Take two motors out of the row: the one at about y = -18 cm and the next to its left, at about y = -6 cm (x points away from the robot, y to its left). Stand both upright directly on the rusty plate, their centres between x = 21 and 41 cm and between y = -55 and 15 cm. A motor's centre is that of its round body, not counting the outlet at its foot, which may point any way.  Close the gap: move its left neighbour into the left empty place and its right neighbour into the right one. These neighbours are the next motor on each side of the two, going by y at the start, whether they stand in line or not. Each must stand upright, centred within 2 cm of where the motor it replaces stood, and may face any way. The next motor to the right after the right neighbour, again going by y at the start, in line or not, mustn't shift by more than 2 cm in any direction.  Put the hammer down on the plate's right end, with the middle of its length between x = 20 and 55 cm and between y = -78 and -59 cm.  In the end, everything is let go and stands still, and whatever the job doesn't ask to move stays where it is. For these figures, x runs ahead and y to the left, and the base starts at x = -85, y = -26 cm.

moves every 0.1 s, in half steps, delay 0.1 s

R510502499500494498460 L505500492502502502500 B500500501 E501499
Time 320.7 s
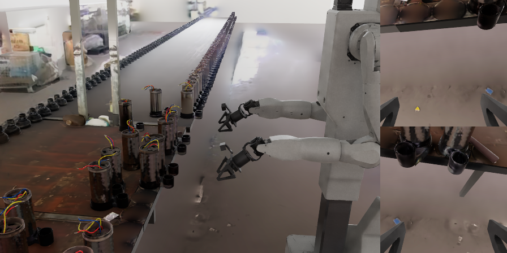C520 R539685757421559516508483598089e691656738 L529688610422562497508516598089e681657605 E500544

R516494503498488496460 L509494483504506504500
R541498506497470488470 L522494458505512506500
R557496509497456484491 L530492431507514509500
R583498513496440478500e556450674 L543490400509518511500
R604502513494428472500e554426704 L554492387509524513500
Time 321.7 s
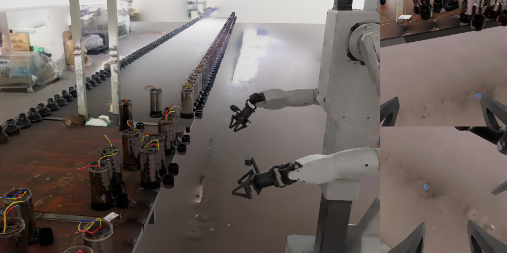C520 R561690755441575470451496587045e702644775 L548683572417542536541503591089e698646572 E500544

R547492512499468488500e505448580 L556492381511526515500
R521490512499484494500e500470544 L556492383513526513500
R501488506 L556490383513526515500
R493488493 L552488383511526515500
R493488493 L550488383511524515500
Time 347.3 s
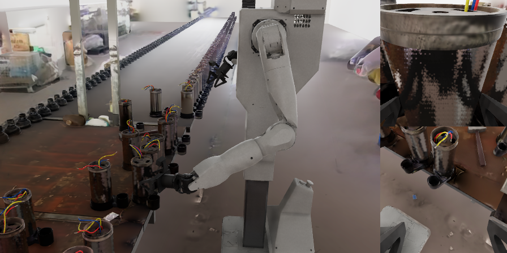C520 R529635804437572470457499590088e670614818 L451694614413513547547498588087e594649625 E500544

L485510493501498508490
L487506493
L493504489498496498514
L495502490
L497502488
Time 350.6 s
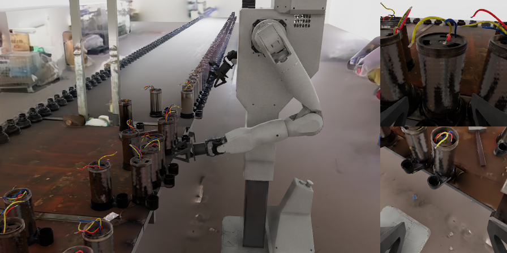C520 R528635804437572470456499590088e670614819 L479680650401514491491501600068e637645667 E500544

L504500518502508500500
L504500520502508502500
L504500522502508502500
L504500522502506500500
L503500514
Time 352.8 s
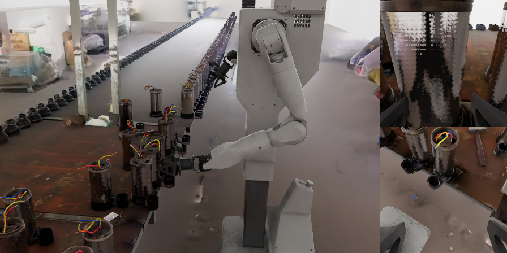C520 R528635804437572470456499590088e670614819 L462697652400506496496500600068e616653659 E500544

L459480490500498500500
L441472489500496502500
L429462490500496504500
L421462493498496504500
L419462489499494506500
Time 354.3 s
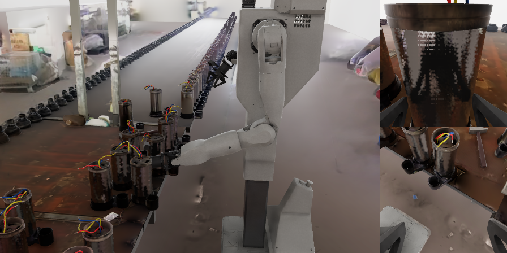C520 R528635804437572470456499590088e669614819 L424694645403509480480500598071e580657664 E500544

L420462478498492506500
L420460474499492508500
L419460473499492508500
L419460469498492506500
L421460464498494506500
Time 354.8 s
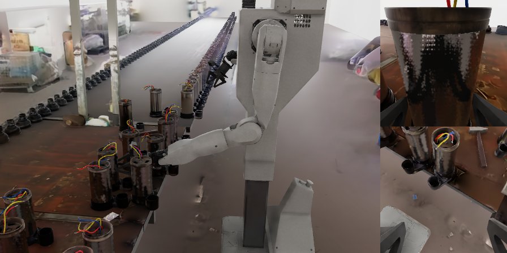C520 R528635804437572470456499590088e669614819 L409694642404509475475500597071e565654664 E500544

L422460460498494506500
L424460454499494508500
L426460452498494506500
L432462449499496506500
L438464449499496506500
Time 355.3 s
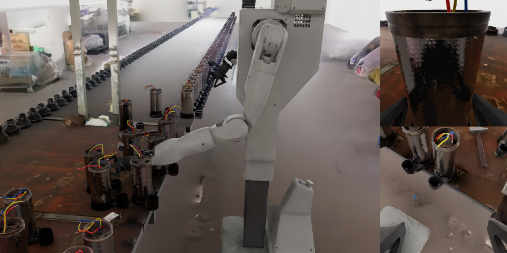C520 R528635804437572470456499590088e669614819 L395693637404509473473501596071e550650663 E500544

L452464456499496508500
L465464463499496506500
L488466473499496506500
L506468481499496506500
L535462491500496506500
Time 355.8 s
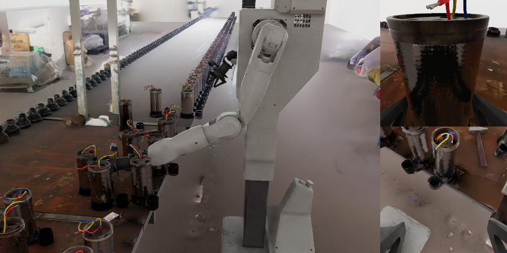C520 R528635804437572470456499590088e669614819 L390690634404507474474501596070e546649661 E500544

L564472501
L571446508
L561424513499502494500
L545384512
L531358509500504502500
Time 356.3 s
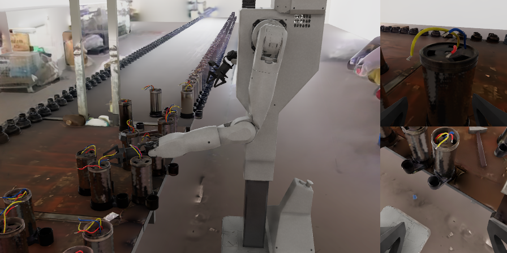C520 R528635804437572470456499590088e669614819 L403673635404508473473501596070e562654661 E500544

L535360513
L548374516500504500500
L573404530
L590424543500504496500
L607460555
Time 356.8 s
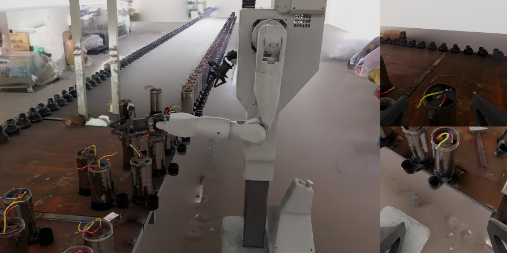C520 R528635804437572470456499590088e669614819 L416642641403507475475501597070e577656661 E500544

L614486569502504496500
L619516572502504496500
L618528568502504496500
L618530564
L618528566500502496500e622480498
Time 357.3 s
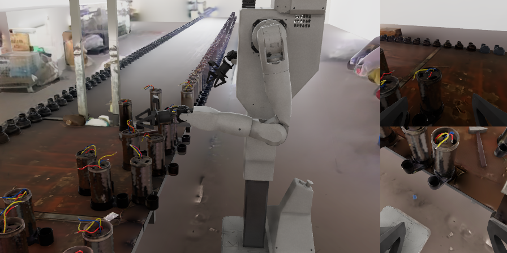C520 R528635804437572470456499590088e669614819 L443642658403509480479500598070e603655665 E500544

L616524568500504496500e620474490
L614524567500506496500
L613528559
L614532563500502498500
L608554565502504496500e597456480
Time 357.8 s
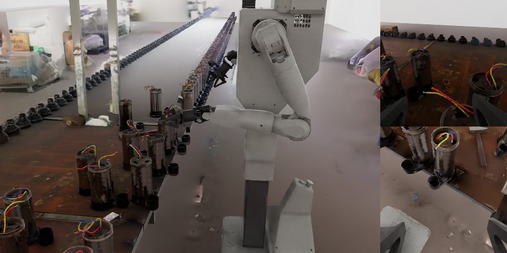C520 R528635804437572470456499590088e669614819 L470648676402511483483500598070e629649666 E500544

L601572556e584458469
L567602532498504496500
L537624513498504496500
L512616501
L502594498500504498500
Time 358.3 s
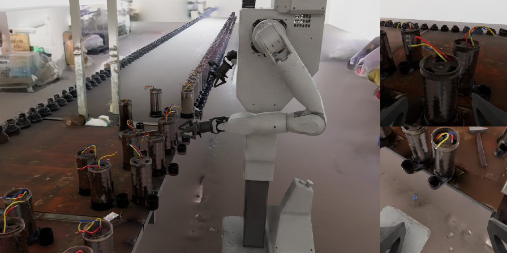C520 R528635804437572470456499590088e669614819 L486672685402514486485500599070e642643663 E500544

L494558499
L492534497
L494512497
L496502498
hold
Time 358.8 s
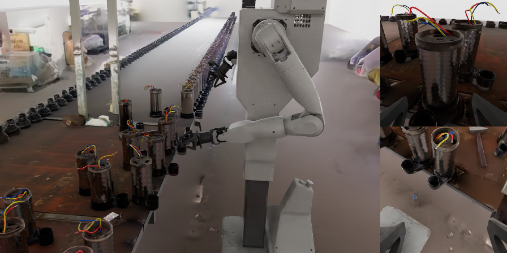C520 R528635804437572470456499590088e669614819 L486680685402514487487500599070e640644662 E500544

hold
hold
hold
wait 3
L496506498
L492512499
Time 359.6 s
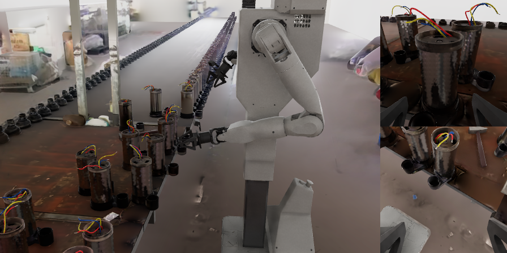C520 R528635804437572470456499590088e669614819 L485680685402514487487499599070e638644662 E500544

L482524498498498502500
L472532496498498504500
L459550495497498506500
L449558494497496508500
L441558495499496508500e426532502
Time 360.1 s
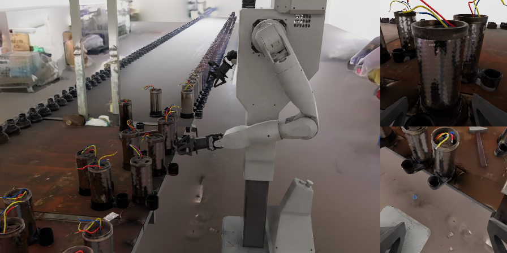C520 R528635804437572470456499590088e669614819 L479690684401510486486501599070e631648663 E500544

L437550495499498508500e422530501
L439528493499498506500
L443510493
L457494496
L468488497
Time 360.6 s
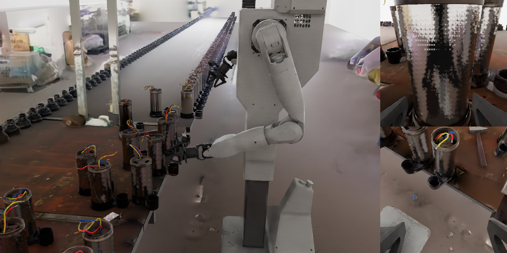C520 R528635804437572470456499590088e669614819 L466696682401505484484501599070e617653663 E500544

L473488494
L473486486500502498500e480504480
L464480477500504498500e476506474
L449474466
L440472455498504502500
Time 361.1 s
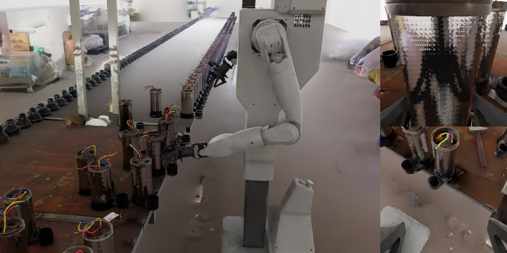C520 R528635804437572470456499590088e669614819 L460696681401508488488500599070e612654661 E500544

L435470449498502504500
L435470445499502506500
L433470441499502506500
L433472443499502506500
L431472446498502504500
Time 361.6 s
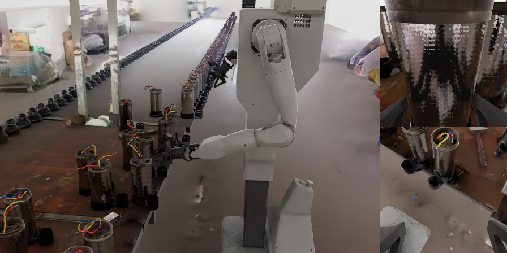C520 R528635804437572470456499590088e669614819 L448694673400508494494500600071e603655655 E500544

L429472450498502504500
L430472454498502504500
L428472456499504506500
L426474460501504506500
L425474464498502504500
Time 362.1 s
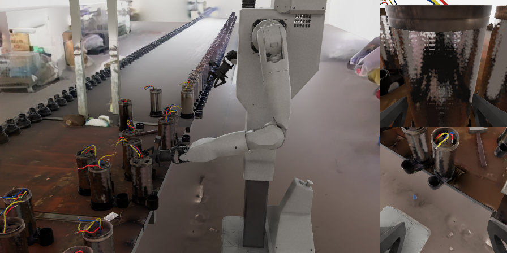C520 R528635804437572470456499590088e669614819 L434693666400508501501500600071e591656650 E500544

L425472468498502504500
L426472476
L424472480500502504500
L423472487
L421470493500502504500
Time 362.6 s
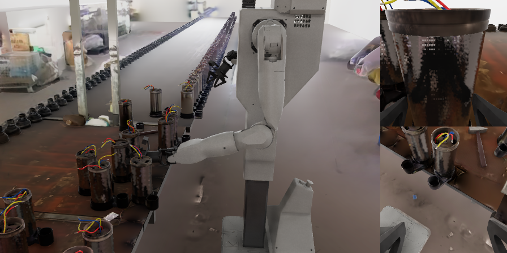C520 R528635804437572470456499590088e669614819 L420693662400509503504501600071e578655649 E500544

L426470500
L432472506
L450474506
L464476505
L491478507
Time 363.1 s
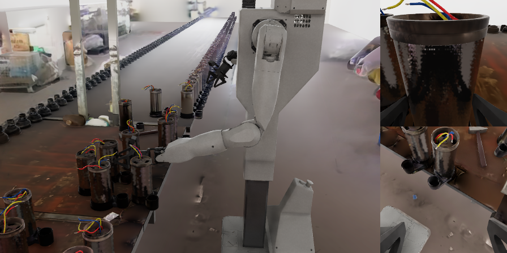C520 R528635804437572470456499590088e669614819 L408691661400508503504501600071e568654650 E500544

L508480505
L545482504500500504519
L574494502500500502519
L607512511500502496513
L585524507497502492500
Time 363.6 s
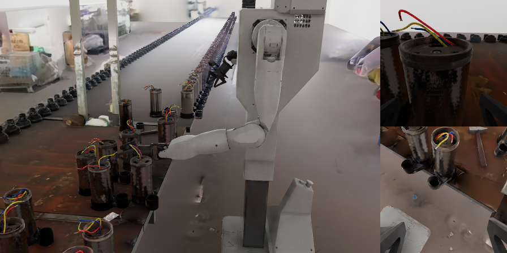C520 R528635804437572470456499590088e669614819 L417685663400504503503500600088e575655649 E500544

L589518512497502492500
L555502509e556502503
L562482547500504498500e566502517
L579492578501504492500
L590478613501506492500
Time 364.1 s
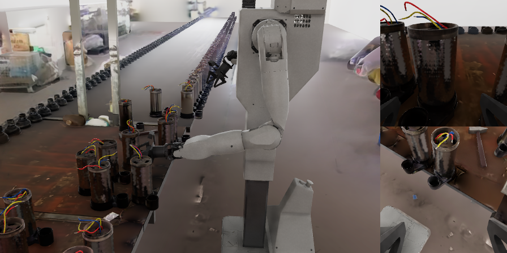C520 R528635804437572470456499590088e669614819 L433683668400508504504502600088e592656649 E500544

L591488623501506490500
L572490594501502492500
L559488575501502494500
L538490549
L525494532
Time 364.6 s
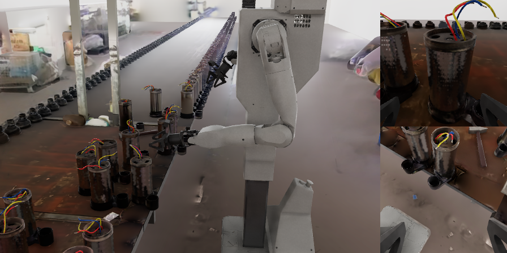C520 R528635804437572470456499590088e669614819 L450680693401514509509500600088e605655655 E500544

L513498511
L506502503
L504504502
L504504502
L504504502
L504504502
L504504502
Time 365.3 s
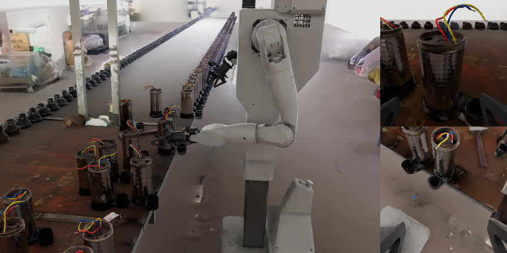C520 R528635804437572470456499590088e669614819 L451680694401514508508500600088e607655656 E500544

hold
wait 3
L492506501
L484512501500502502500
L464530503
L444538507501504506500
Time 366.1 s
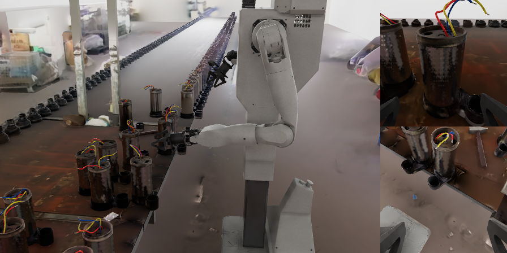C520 R528635804437572470456499590088e669614819 L450684694401514509509501600088e604655657 E500544

L426546508501504508500
L418548509501504510500
L422532509501502506500
L431512510
L447494511
